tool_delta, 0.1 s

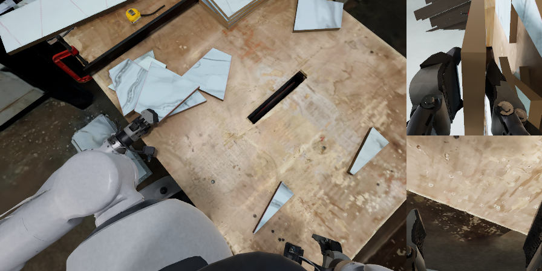R 327 604 -206, 9 100 -4, 30 1 95, 95. L -177 659 234, 74 4 67, -5 100 -1, 18. Camera 755, 0 97 24, 100 0 0

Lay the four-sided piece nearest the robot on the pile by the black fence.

R500500500500500500499 L470507497501479499482
